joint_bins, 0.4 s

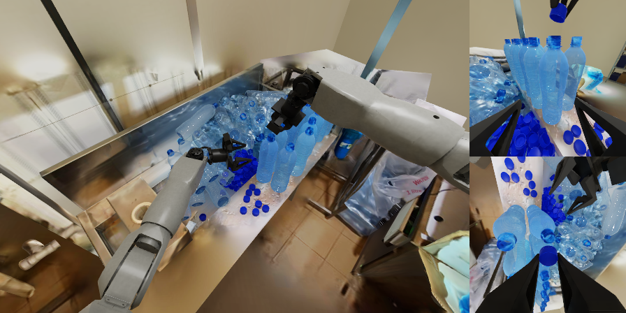R joints -73 -38 73 85 20 7 76, 712 -107 328, 27 18 -95, 58 76 31, 31. L joints 32 15 -25 -58 20 -5 66, 715 7 186, 20 -98 -9, -98 -20 -1, 89. Torso joints -81. Base. Head 0 49. Camera 158 61 774, 67 -1 -74, -1 -100 0

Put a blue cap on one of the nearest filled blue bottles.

128 128 128 130 128 127 127 0 135 115 121 138 124 126 129 253 128 128 128 128 128 128
